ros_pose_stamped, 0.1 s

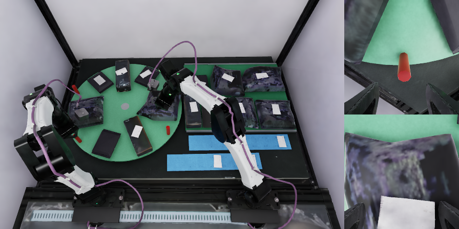R 423 66 85, 14 42 -90, 94 -34 -1, 72. L 244 434 120, 2 -2 -100, -73 -68 0, 48. Camera -166 -7 965, 51 2 -86, 2 -100 -2
right_pose: {position: {x: 0.4229, y: 0.0664, z: 0.0847}, orientation: {x: -0.799, y: -0.556, z: -0.184, w: 0.136}}
right_gripper: {position: 0.0724}
left_pose: {position: {x: 0.2444, y: 0.4341, z: 0.1205}, orientation: {x: 0.916, y: -0.400, z: 0.016, w: 0.006}}
left_gripper: {position: 0.0479}

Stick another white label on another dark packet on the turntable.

right_pose: {position: {x: 0.4259, y: 0.0647, z: 0.0884}, orientation: {x: -0.800, y: -0.554, z: -0.188, w: 0.132}}
right_gripper: {position: 0.0744}
left_pose: {position: {x: 0.2445, y: 0.4333, z: 0.1181}, orientation: {x: 0.917, y: -0.398, z: 0.016, w: 0.009}}
left_gripper: {position: 0.0480}
